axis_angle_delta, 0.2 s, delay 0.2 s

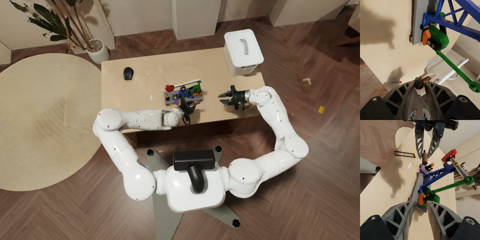R 471 -217 199, 23 79 -57, 70 27 66, 24. L 455 -61 174, 56 -63 -53, 78 21 58, 14. Camera -32 48 1280, 33 -1 -94, -5 -100 0

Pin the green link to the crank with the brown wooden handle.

right position: -1.4 6.2 0.6; rotation: 0.99 0.06 0.14 12.3; gripper: 2.8
left position: -0.7 3.5 2.2; rotation: 0.38 -0.46 -0.80 11.8; gripper: 0.0
